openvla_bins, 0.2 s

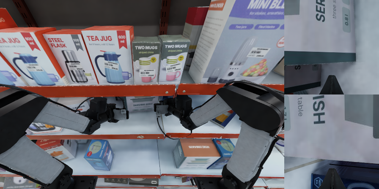R 123 48 672, -46 -29 84, -3 -94 -35, 0. L -131 91 645, 43 -13 89, 8 99 11, 0. Camera 883, -1 -77 -64

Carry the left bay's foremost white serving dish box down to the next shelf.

127 126 132 128 128 127 0 125 121 134 130 128 129 0
